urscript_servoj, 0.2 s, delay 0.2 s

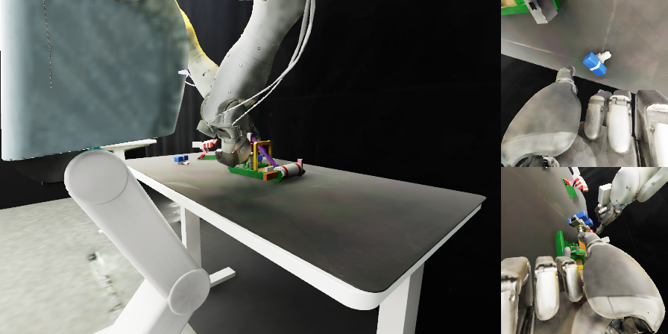R joints 103 -18 -61 114 67 -23 37, 363 7 86, 37 90 -22, -19 30 93, 31, tips -38 -76 202, -33 -111 201, -18 -75 101, 2 -78 93, 20 -85 82. L joints 108 -9 -71 72 -2 -32 -23, 601 168 81, 23 -26 -94, 68 73 -3, 75, tips -57 59 199, -58 147 199, -21 77 100, 0 79 94, 18 86 83. Camera -139 -683 200, 63 75 -19, 77 -64 0
servoj([1.8062, -0.3185, -1.0630, 1.9816, 1.1720, -0.4023, 0.6542]) # right
rq_move(172) # right
set_thumb([-0.038, -0.076, 0.202]) # right
set_index([-0.033, -0.111, 0.201]) # right
set_middle([-0.018, -0.075, 0.101]) # right
set_ring([0.002, -0.078, 0.093]) # right
set_little([0.020, -0.085, 0.082]) # right
servoj([1.8811, -0.1515, -1.2467, 1.2616, -0.0399, -0.5647, -0.4080]) # left
rq_move(55) # left
set_thumb([-0.057, 0.059, 0.199]) # left
set_index([-0.058, 0.147, 0.199]) # left
set_middle([-0.021, 0.077, 0.100]) # left
set_ring([0.000, 0.079, 0.094]) # left
set_little([0.018, 0.086, 0.083]) # left

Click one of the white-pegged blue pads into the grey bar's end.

rq_move(168) # right
set_ring([0.002, -0.078, 0.094]) # right
servoj([1.8566, -0.1303, -1.2579, 1.2304, -0.0428, -0.5759, -0.4113]) # left
rq_move(47) # left
set_index([-0.058, 0.146, 0.199]) # left
